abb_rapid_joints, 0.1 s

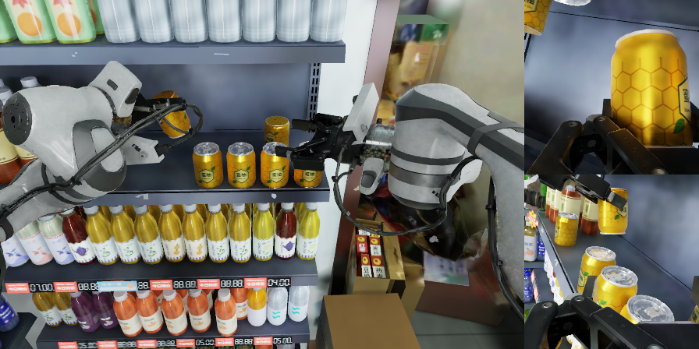R joints 28 -18 -8 -120 88 127 67, 506 75 143, 27 96 -11, 95 -24 21, 88. L joints -23 -40 26 -134 -13 166 14, 552 342 167, 93 -19 -32, 11 96 -25, 67. Camera -108 2 474, 81 16 -57, 19 -98 0
T_ROB_R: MoveAbsJ [28.1,-18.4,-8.1,-120.0,88.3,127.0,67.0], vmax, fine, tool0;
T_ROB_R: g_MoveTo 88.1;
T_ROB_L: MoveAbsJ [-22.9,-39.9,25.6,-134.1,-12.9,166.3,14.2], vmax, fine, tool0;
T_ROB_L: g_MoveTo 66.6;

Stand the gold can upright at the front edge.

T_ROB_R: MoveAbsJ [31.1,-17.8,-6.1,-121.1,98.2,128.5,55.4], vmax, fine, tool0;
T_ROB_R: g_MoveTo 88.4;
T_ROB_L: MoveAbsJ [-26.7,-45.4,25.0,-136.6,-17.4,165.8,11.2], vmax, fine, tool0;
T_ROB_L: g_MoveTo 26.9;
